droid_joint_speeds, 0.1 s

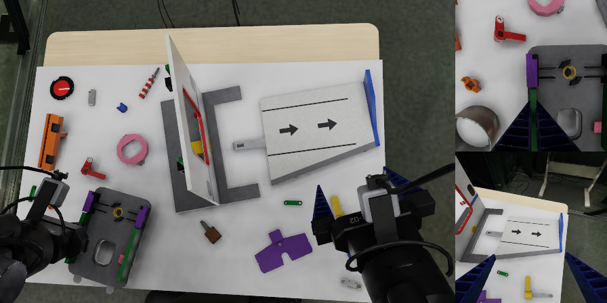R joints 49 -55 1 -133 -18 9 -70, 248 -311 201, 80 23 -56, 29 -96 1, 103. L joints 29 14 -19 -131 2 75 89, 172 196 66, 30 -7 -95, -25 -97 -1, 8. Camera 155 -203 856, 21 13 -97, 3 -99 -13

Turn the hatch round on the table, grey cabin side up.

[0.00, 0.00, 0.00, 0.00, 0.00, 0.00, 0.00, 0.00, 0.23, 0.06, -0.01, 0.08, -0.22, -0.47, -0.87, 1.00]
